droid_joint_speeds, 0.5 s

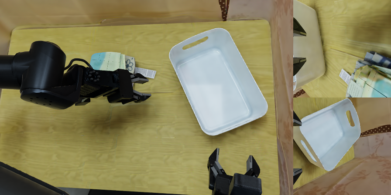R joints 62 -30 -3 -148 -26 25 -17, 249 -229 198, 81 13 -58, 15 -99 -1, 72. L joints -39 51 -72 -123 -120 -51 -16, 346 56 150, 34 -48 -81, 85 52 5, 39. Camera 202 -126 871, 16 22 -96, 37 -92 -15

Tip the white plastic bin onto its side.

[0.00, 0.00, 0.00, 0.00, 0.00, 0.00, 0.00, 0.33, -0.84, -0.52, -0.79, 0.27, -0.89, -0.18, 1.13, 0.63]
